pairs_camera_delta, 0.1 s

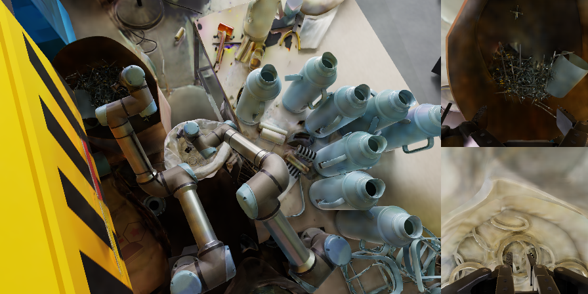R -164 -5 1450, -9 26 96, 48 -84 27, 20. L -466 -324 1172, -48 -19 86, -70 68 -24, 87. Camera 1782, 9 -25 -96

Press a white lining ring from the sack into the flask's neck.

R: position x=+0 y=+1 z=+5 grip=+1 | L: position x=+0 y=+0 z=+0
